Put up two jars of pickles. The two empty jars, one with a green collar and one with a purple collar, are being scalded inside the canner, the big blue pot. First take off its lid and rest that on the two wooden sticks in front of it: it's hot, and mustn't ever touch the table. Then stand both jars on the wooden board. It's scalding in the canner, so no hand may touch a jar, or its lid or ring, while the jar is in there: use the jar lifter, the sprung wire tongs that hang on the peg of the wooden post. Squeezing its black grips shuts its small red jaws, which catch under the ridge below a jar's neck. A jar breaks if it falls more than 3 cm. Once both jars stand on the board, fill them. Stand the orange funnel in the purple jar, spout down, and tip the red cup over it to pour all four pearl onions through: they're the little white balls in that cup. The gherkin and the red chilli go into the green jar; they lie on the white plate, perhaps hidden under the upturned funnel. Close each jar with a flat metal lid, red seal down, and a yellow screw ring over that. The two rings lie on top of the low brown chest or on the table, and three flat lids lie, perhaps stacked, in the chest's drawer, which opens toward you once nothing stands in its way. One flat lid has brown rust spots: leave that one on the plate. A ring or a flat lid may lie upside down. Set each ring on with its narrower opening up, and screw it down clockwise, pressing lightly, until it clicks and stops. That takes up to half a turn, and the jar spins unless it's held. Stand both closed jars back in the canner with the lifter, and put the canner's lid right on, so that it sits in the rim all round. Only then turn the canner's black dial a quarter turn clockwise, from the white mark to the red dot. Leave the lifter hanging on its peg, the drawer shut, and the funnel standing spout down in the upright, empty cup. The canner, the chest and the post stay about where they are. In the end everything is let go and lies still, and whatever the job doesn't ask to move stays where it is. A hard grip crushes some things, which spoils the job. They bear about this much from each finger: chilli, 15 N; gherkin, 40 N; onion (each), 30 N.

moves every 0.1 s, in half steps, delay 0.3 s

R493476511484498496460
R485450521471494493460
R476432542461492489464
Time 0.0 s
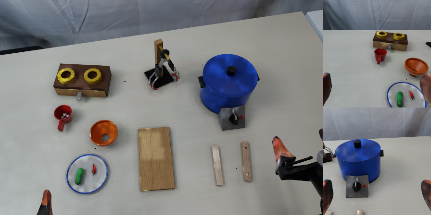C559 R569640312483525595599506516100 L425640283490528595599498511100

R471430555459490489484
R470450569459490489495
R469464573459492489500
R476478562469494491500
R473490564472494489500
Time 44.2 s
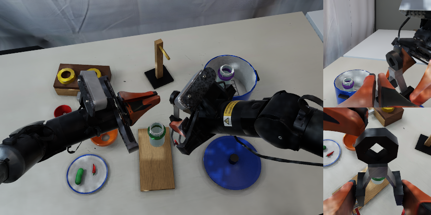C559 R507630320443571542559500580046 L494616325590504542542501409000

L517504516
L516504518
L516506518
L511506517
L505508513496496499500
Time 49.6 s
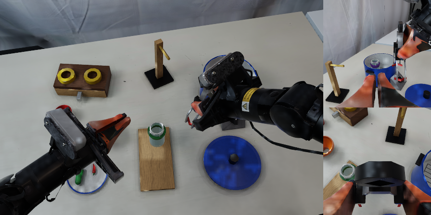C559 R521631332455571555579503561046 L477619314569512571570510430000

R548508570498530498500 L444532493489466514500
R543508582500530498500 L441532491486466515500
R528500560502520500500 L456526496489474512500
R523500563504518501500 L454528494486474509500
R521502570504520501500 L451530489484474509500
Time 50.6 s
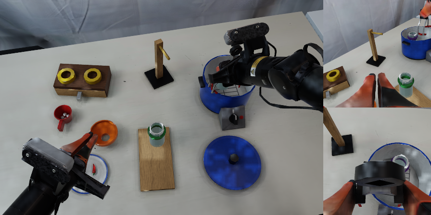C559 R537636355478573565596504529046 L461626308539527588588519456000

R519500562504518499500 L460530485477480503500
R517510559504516499500 L458528484475480501500
R519520560504516499500 L458524484476478499500
R521526562504516499500 L456522484474476498500
R515514542504512499500 L467514491480482498500
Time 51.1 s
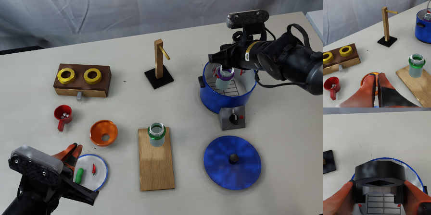C559 R540639368487573567599504515046 L453631305527540588592516465000

R507498524504506499500 L465514490479480495500
R502488511 L463512490477480493500
R500486508 L464514488475480492500
R503488507 L472512489481486494500
R501488506 L477510491483488494500
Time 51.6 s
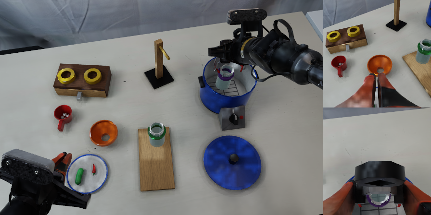C559 R542644376493573568600504506046 L447635302517551584596512473000

R501490504 L481506492485488495500
R502494502 L481506492483488494500
L481506492483488492500
L481506492485488493500
L483506492485488493500
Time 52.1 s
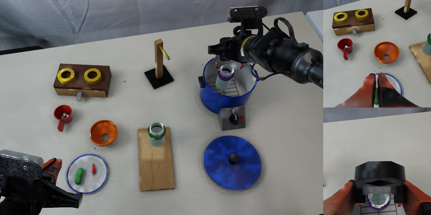C559 R542643377493572569600503506046 L442638299512560579598507480000

L489504493489492495500
L495502497493494496500
L498500500495496497500
L496498499495496497500
L496498499
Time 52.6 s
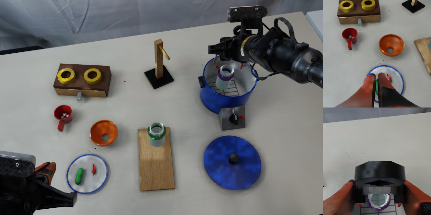C559 R542643377493572569600503506046 L439639298509565576599503486000

hold
hold
hold
hold
hold
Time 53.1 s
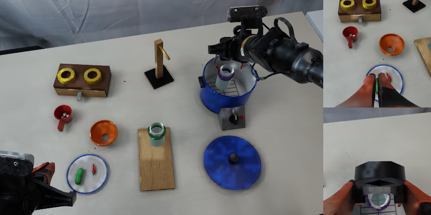C559 R542643377493572569600503506046 L438639298509565575599502487000

hold
hold
R500518502500500502500
R499534504497500503500
R500532502
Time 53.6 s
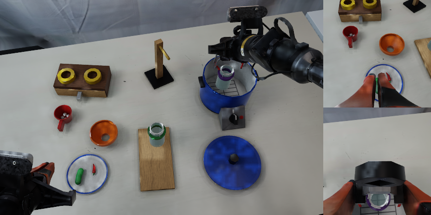C559 R542643377493572569600503506046 L438638298509566575599501487000

R498542500
R496546499
R496546499
R496538499
R497534497
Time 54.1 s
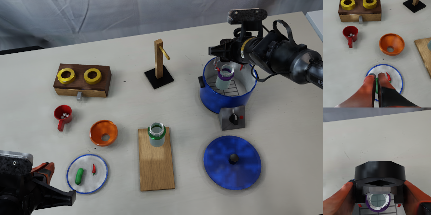C559 R543646377493572569600504505046 L438638298509566575599501487000

R497532497
R495534497
R497534497
R497534497
R495528495
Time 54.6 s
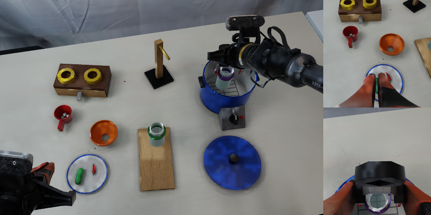C559 R543650378493571570600504505046 L438638298509566575599501487000

R495524495
R495520495
R495518495
R495518493
R495518493
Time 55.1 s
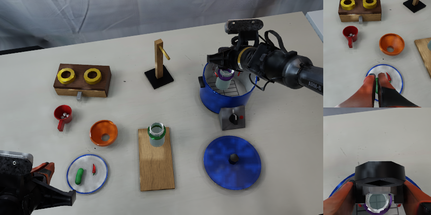C559 R543653378493571570600504505046 L438638298509566575599501487000

R497514495
R497508497
R498504500
hold
hold
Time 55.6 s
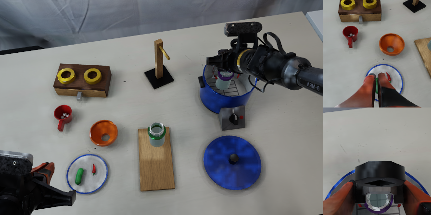C559 R543655377493572569600505506046 L438638298509566575599501487000

R498500498500498500476
R498500500500500500476
R500500500500500500486
R500498500500500500486
R500498500500500500486
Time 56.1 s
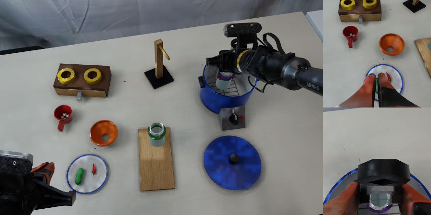C559 R543655377492572569600505506037 L438638298509566575599501487000

hold
hold
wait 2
R500478500
R500456500
R500420498
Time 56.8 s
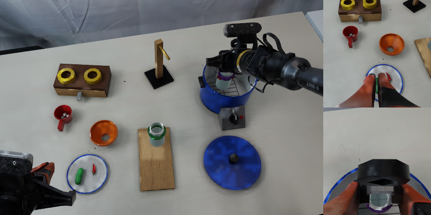C559 R543655377492572569600505506037 L438638298509566575599501487000

R500386500
R498366502
R498364502
R490394473504490501490
R482424445502480500490
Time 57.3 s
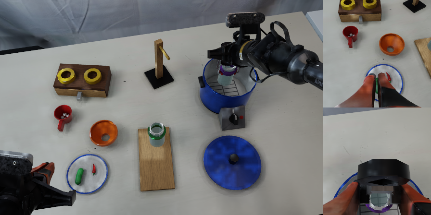C559 R542645377493574567600505506037 L438638298509566575599501487000

R479450440502480498490
R472472432502476498490
R470486425502476498490
R468492417502472500490
R475488445504480501490
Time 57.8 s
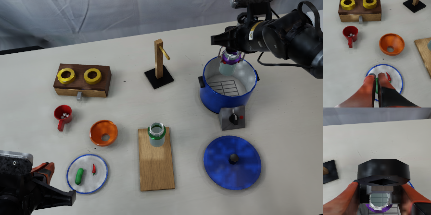C559 R540629370487573567599505514037 L438638298509566575599501487000

R473484447505480503490
R471482440507478504490
R466484425507472504490
R473484447505480503490
R471486448505480503490
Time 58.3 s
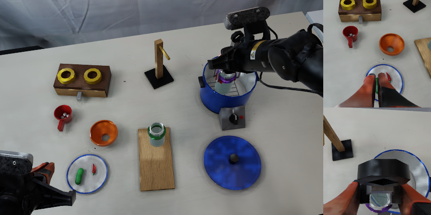C559 R535630356478575563596504529037 L438639298509566575599501487000

R466488441505478503490
R463492428506472501490
R471490448505480503490
R466496451505480503490
R459502448505478503490
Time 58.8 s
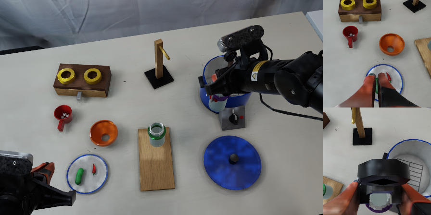C559 R530630343467574558589504544037 L438639298509566575599501487000

R449506437505472503490
R463500457505480505490
R457502462505480505490
R447508461507476506490
R435516452507472506490
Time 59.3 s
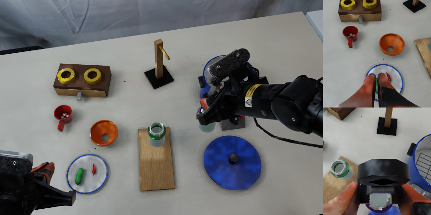C559 R522633330459575552581504559037 L438639298509566575599501487000

R452510467505480505490
R449516470503480505490
R444522467503478505490
R434530458503472505490
R449518470503480505490
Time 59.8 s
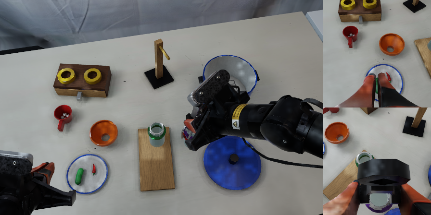C559 R514636322450574545571504571037 L438639298509566575599501487000

R449518470503480505490
R442520464503478505490
R436526459503476503490
R450520468503482503490
R462522479503486505490
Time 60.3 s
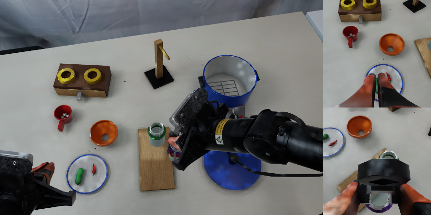C559 R504642314443574537559505581037 L438639298509566575599501487000

R469524485503488505490
R472526488503490505490
R476522490503492505490
R479516493503494505490
R482512496503496505490
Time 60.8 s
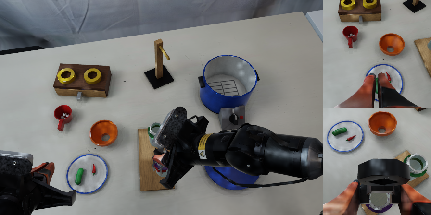C559 R496650308439574529547505588037 L438639298509566575599501487000

R486510499
R489510502
R493510505
R495512505
R495506505
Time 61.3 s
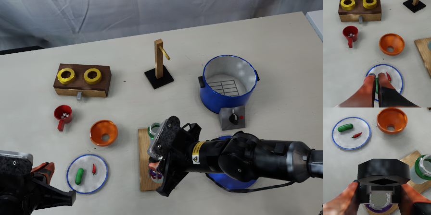C559 R494654306438574527545505589037 L438639298509566575599501487000

R495502505
R495498505
R495498505
R497498505
R497496505
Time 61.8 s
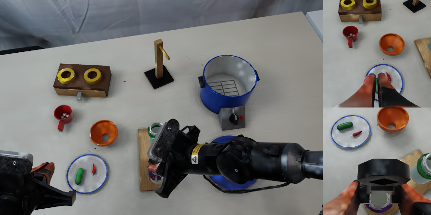C559 R493656306438573527545505589037 L438639298509566575599501487000

R497498503
hold
hold
hold
hold
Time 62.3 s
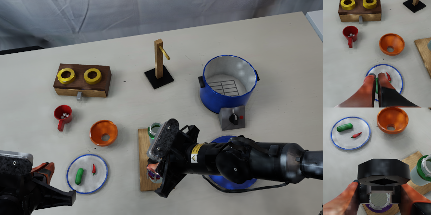C559 R493656307437572528545505589037 L438639298509566575599501487000

hold
R500500500500500500514
R500500500500500500509
hold
hold
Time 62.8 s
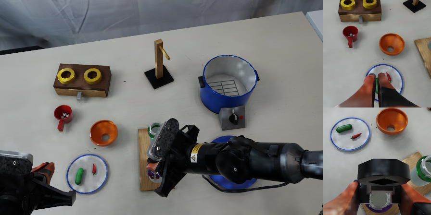C559 R493656307437572528545504589038 L438639298509566575599501487000

hold
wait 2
R500472498
R500444498
R506412518500504500500
R512396538502508498500
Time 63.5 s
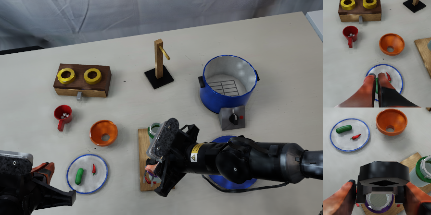C559 R493655307437572528545505589047 L438639298509566575599501487000

R519414562500514498500
R524438573500520498500
R527454580501520496500
R520470556501514496500
R519480562501514496500
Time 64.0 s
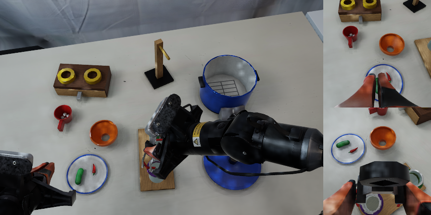C559 R493640313438572531549505587047 L438639298509566575599501487000

R521488570501518496500
R526488586501522496500
R519490562500514498500
R519506562500514498500
R518522566501516496500
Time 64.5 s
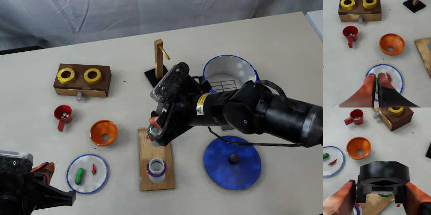C559 R496634326442572538559504581047 L438639298509566575599501487000

R521530581500520498500
R513516560502514500500
R511524558504514501500
R509536559504514501500
R511550568504516501500
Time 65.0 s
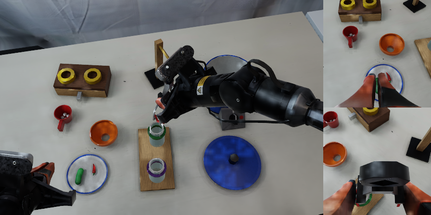C559 R500638339449574544568503574047 L438639298509566575599501487000

R513536552504512501500
R513538550504512501500
R515546553504512501500
R517562561502514500500
R515546544502512498500
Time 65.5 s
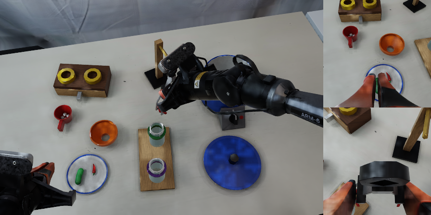C559 R502646349452573549574502568047 L438639298509566575599501487000

R513544544502510498500
R508538545502510500500
R509538549502510500500
R508528547504510501500
R505520540503508503500
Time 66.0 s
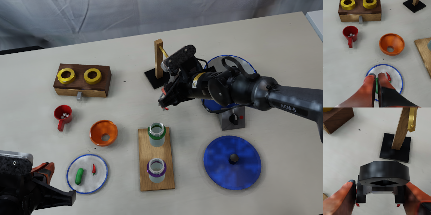C559 R504657357457573553578501562047 L438639298509566575599501487000

R504508530503506503500
R498502526
R494496527
R493494529
R496496528
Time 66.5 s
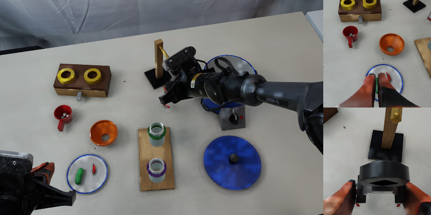C559 R505664363460574554581501558047 L438639298509566575599501487000

R497498524
R497500522
R498500520
R501498515
R504498509
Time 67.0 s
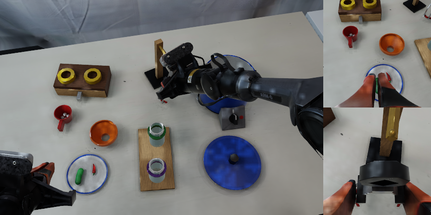C559 R503664367459573556581501558047 L438639298509566575599501487000

R505498505
R505498505
R505498503
R505498503
R503498503
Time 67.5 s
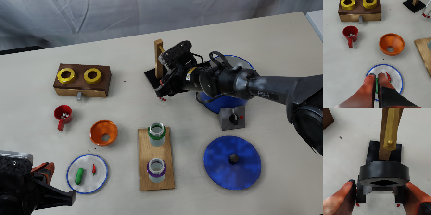C559 R503664369459572556581501558047 L438639298509566575599501487000

hold
hold
hold
hold
R495500503
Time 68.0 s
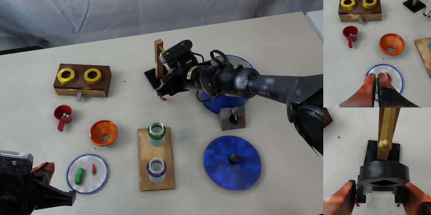C559 R503664369460573556582501558047 L438639298509566575599501487000

R492500506
R492502506
R495504503
R498504500
R498504498
R498502498
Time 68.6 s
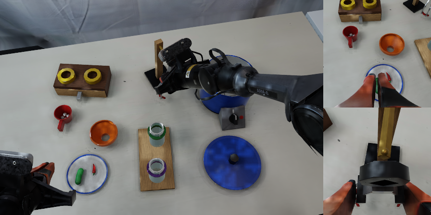C559 R502664371460572556582502557047 L438639298509566575599501487000

hold
hold
hold
hold
R496500501
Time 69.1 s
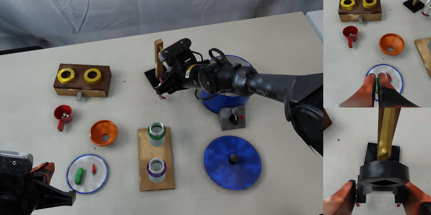C559 R502664371460572556582501557047 L438639298509566575599501487000

R495500505
R495498505
R497498503
R497498503
R497498505
R496498507
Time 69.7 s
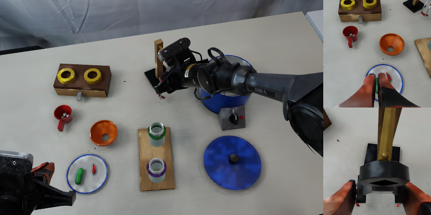C559 R502664371460573556582501557047 L438639298509566575599501487000

R496498507
R494498507
R496498507
R496498507
R496498509502502500500
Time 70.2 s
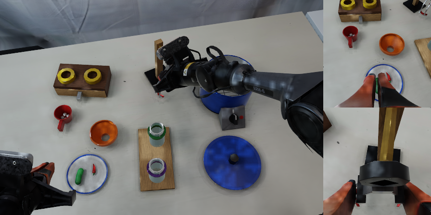C559 R501664372460573556582501557047 L438639298509566575599501487000

R496498509
R496498509
R493498513
R491498514
R493498511500502500500
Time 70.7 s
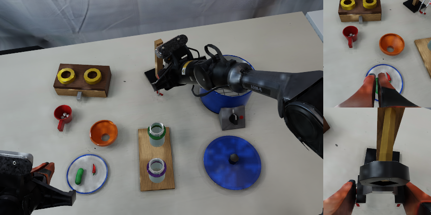C559 R500664374460573556582501557047 L438639298509566575599501487000

R497498505
hold
hold
hold
hold
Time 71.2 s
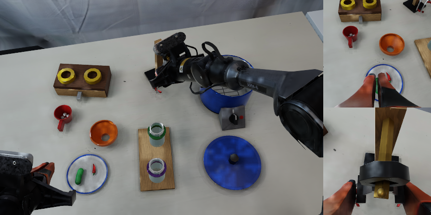C559 R499664376461572557583501556047 L438639298509566575599501487000

R494500507
R491500514
R492504517
R495506513
R498506508500500500529
R499504504500500500529
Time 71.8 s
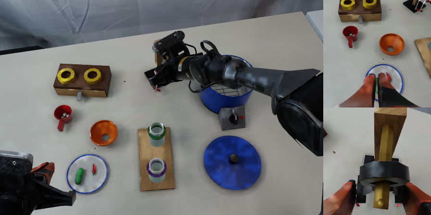C559 R498664377461572557583501556047 L438639298509566575599501487000

R502500502500500500517
hold
hold
hold
hold
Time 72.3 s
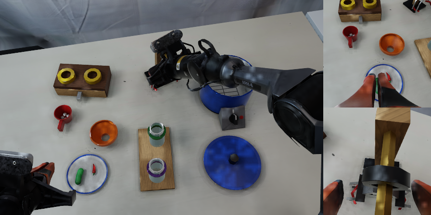C559 R498665379461572557583501556076 L438639298509566575599501487000

R517490477
R532474456
R532472456
R508462448500496500500
R487458442498490498500
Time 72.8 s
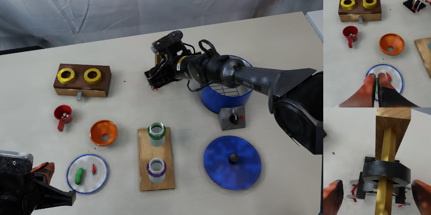C559 R499665377461573556583501556076 L438639298509566575599501487000

R481462438497488497500
R464476434495484493524
R449490435494482492524
R439498435492480490512
R451494452495484493500
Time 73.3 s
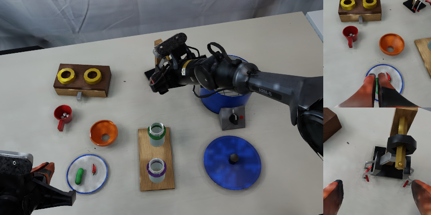C559 R499657367460574554580501559082 L438639298509566575599501487000

R450500456495484493500
R447512451494484492500
R439520445494480490500
R451516454495484493500
R451516454495484493500
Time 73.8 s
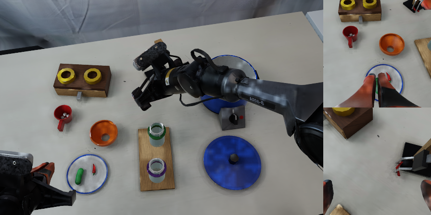C559 R489657356457578545573500568099 L438639298509566575599501487000

R446516451494484492500
R437518445492480490500
R451516454494484492500
R451516452494484492500
R450516450494484492500
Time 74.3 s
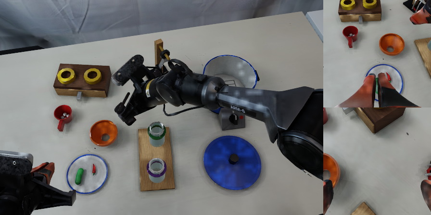C559 R478660347456582537565499576099 L438639298509566575599501487000

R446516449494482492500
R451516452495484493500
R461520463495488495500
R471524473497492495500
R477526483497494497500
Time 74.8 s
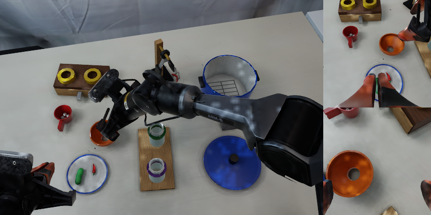C559 R467663338457585529555500584099 L438639298509566575599501487000

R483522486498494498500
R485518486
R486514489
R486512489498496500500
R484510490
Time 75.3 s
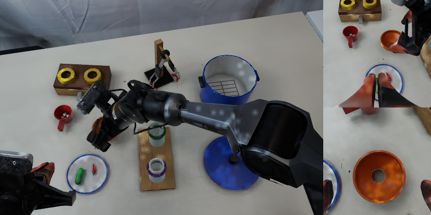C559 R462667334457587525551500586099 L438639298509566575599501487000

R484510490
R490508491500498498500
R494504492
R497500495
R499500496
